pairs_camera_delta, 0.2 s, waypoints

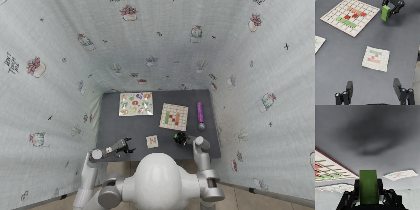R 147 248 1227, -56 1 83, -45 84 -31, 28. L -182 277 1105, 73 -12 67, 45 83 -34, 71. Camera 1294, -1 -37 -93

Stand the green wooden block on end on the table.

R: position x=+3 y=+2 z=+8 rotation rx=-0.7 ry=+0.6 rz=+1.3 grip=-28 | L: position x=+0 y=-1 z=-1 rotation rx=-0.1 ry=-0.4 rz=-0.8
